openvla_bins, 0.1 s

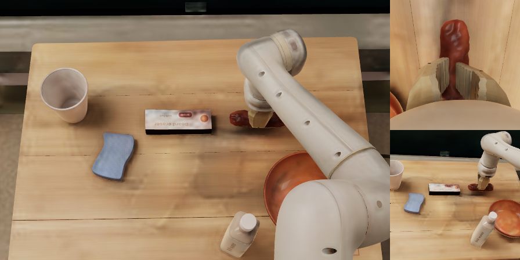R 144 -29 1405, 0 39 92, -2 -92 39, 41. Camera 1326, 0 -39 -92

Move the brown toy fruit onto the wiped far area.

128 129 131 127 128 128 0
